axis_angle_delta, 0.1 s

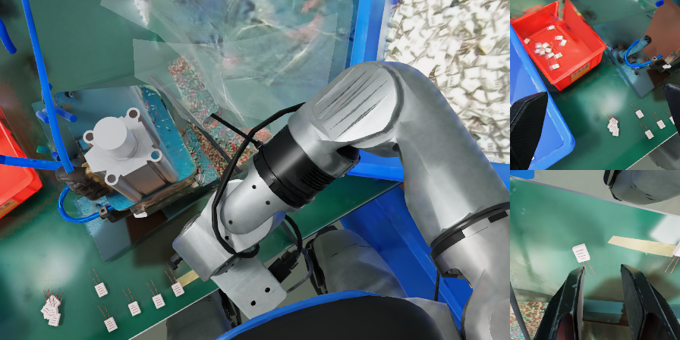R 155 42 32, 5 3 -100, -38 93 1, 25. L 161 285 205, 75 -30 -59, -34 -94 4, 82. Camera 103 12 747, 17 -6 -98, -34 -94 0

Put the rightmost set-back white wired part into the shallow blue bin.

right position: 0.1 -0.7 -0.3; rotation: -0.03 -0.04 1.00 2.9; gripper: 2.5
left position: 0.0 0.0 0.0; rotation: 0.97 0.01 0.24 0.1
